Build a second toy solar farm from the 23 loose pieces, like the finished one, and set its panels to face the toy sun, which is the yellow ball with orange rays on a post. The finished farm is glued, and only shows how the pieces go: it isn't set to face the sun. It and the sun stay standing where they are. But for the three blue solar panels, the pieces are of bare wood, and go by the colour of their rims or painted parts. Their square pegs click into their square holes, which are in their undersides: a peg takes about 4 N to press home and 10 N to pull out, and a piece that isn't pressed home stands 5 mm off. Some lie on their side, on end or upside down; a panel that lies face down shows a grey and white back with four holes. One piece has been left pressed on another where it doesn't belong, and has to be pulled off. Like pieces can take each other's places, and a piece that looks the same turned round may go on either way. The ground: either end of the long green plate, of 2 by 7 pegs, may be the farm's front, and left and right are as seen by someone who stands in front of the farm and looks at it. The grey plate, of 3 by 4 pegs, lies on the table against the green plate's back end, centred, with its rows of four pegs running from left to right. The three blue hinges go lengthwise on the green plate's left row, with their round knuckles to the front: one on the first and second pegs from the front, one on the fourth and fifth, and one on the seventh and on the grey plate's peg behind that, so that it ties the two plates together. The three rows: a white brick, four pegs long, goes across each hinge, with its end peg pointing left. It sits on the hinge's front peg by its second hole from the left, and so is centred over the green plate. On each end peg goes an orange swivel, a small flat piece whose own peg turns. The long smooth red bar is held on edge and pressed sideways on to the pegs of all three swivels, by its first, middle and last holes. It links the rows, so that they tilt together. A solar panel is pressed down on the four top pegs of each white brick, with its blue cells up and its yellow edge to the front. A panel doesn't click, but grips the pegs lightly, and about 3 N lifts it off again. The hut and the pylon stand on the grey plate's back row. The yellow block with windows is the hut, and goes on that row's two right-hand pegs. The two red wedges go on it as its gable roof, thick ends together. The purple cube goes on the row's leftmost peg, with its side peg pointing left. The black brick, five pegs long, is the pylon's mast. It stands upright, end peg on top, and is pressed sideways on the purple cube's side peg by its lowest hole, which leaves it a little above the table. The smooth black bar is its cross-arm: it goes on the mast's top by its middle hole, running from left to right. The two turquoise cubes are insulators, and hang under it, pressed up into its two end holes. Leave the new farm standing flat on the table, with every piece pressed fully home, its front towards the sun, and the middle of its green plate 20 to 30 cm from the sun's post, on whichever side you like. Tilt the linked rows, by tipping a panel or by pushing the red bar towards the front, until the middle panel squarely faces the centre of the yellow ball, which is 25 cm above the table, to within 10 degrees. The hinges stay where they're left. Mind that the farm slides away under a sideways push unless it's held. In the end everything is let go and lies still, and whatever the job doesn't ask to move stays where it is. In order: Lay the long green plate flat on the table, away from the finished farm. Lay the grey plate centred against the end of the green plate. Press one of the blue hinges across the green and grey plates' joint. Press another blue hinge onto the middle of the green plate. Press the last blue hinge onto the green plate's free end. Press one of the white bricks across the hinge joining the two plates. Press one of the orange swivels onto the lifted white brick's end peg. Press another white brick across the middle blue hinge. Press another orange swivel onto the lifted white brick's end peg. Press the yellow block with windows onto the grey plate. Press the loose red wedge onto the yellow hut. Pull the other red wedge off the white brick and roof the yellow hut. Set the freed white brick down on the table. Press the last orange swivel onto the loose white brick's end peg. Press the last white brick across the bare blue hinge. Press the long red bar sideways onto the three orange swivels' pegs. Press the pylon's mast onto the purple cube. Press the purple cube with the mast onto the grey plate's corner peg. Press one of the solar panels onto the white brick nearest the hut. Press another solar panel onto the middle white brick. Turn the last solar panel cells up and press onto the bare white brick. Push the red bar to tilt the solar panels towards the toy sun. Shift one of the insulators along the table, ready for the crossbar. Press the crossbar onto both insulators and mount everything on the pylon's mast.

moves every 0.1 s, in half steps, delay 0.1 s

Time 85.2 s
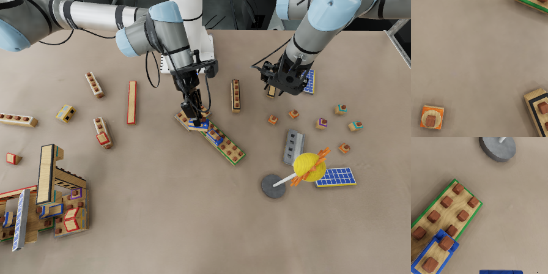C564 R502642330527581448473455415032 L565632361501599514410494544050

R620570469580586482490 L635594551478530504500
R594562475566576486490 L605592539479528503500
R565548482551560491490 L568578523484522503500
R542538486539546494490 L542568513487516502500
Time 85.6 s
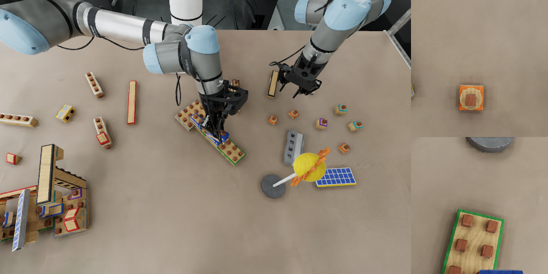C564 R518652327520593471440489421032 L583643367500600504417498555050

R524524491525530497490 L523548507492510502500
R513514494514518498490 L511532504496506500500
R506506495506510499490 L505518502
R503502496503506501490 L501510502
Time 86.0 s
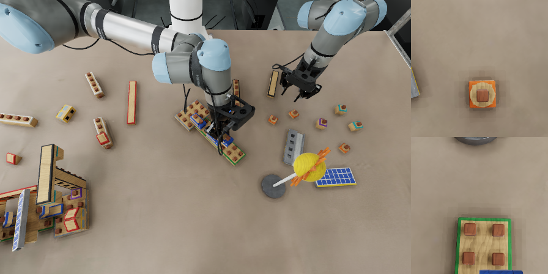C564 R522656326518596480428499430032 L587649368500600500420500560050

R500500496 L501506502
R500500496 L499504503
R498500496 L499504503
hold
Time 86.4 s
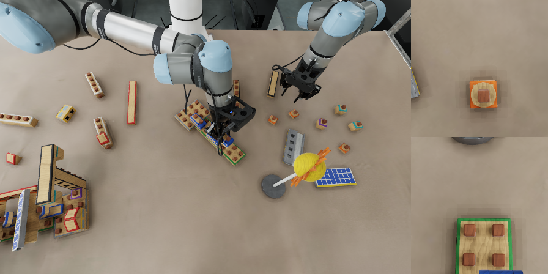C564 R522656326518596481427500431032 L587650368500600500420500560050

hold
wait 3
R514490487
R527482474
R547498453
